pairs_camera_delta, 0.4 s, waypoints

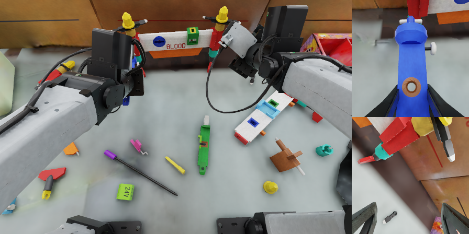R 206 -200 520, 1 -48 88, 52 -75 -41, 76. L -136 -109 499, -8 -31 95, 100 -3 7, 30. Camera 553, 0 -43 -90

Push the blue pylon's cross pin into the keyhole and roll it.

R: position x=-29 y=-3 z=+41 rotation rx=+11.6 ry=+9.9 rz=-16.3 grip=+1 | L: position x=+95 y=-31 z=+23 rotation rx=+2.1 ry=+2.4 rz=-3.4 grip=-30
